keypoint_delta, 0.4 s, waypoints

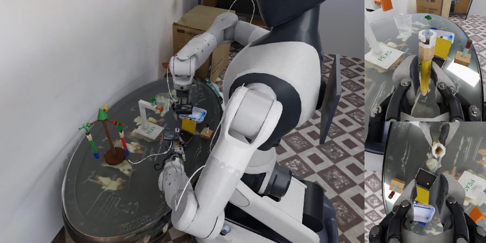R -1 720 776, -2 96 -29, -100 0 6, 29. L -25 797 726, 5 4 100, 100 -3 -5, 15. Camera 958, 0 69 72, 100 0 0

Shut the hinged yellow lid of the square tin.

R527510561476485454469478465 L463477430484500502515499500
